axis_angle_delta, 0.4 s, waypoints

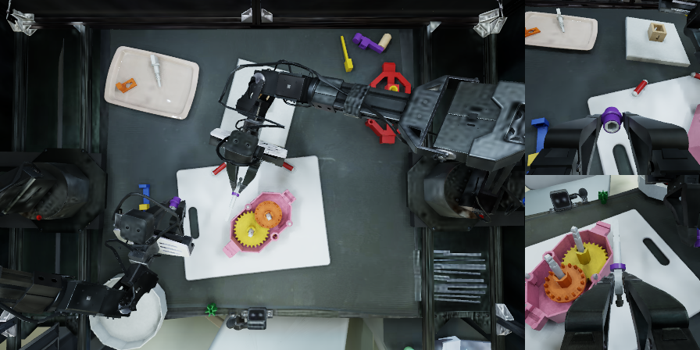R 7 38 122, -87 27 -40, 31 95 -3, 7. L -30 179 90, 74 -23 -63, -21 -97 12, 21. Camera 15 -8 701, 3 -1 -100, 0 -100 1

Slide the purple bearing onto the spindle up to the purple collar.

right position: 3.1 4.0 -1.8; rotation: 0.23 0.35 -0.91 6.6; gripper: 0.0
left position: -2.1 -1.7 1.1; rotation: 0.05 -0.73 -0.68 10.1; gripper: 0.0
